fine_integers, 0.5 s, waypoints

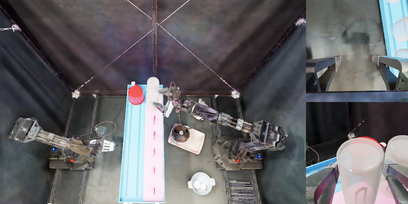R 207 1 402, 40 89 -21, 91 -41 1, 56. L 44 273 83, 36 -28 -89, -17 -96 23, 62. Camera -208 -7 1213, 43 2 -90, 1 -100 -1
20715,105,40243,-16889,-11110,-13846,5638,4400,27268,8322,28175,-1805,5621,6219

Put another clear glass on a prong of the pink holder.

20895,-247,39153,-16945,-11088,-13827,4096,4396,27242,8340,28168,-1819,5622,6219
